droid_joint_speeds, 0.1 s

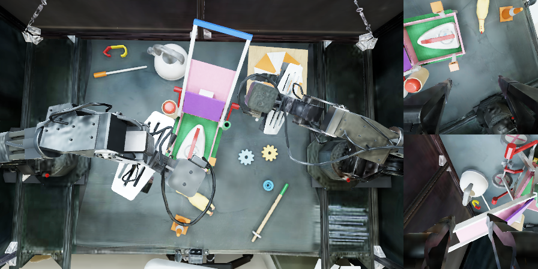R joints -19 -22 23 -21 48 -1, 171 -122 277, 46 53 -71, -89 26 -38, 37. L joints 6 5 -27 -13 104 25, -5 88 338, -20 -15 -97, -89 43 12, 60. Camera 11 3 855, 8 -1 -100, 1 -100 2

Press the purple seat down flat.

[-0.01, 0.89, -1.44, 0.64, 1.59, -0.38, 0.37, -0.40, 0.40, 0.23, 0.23, -0.41, -0.27, 0.00]
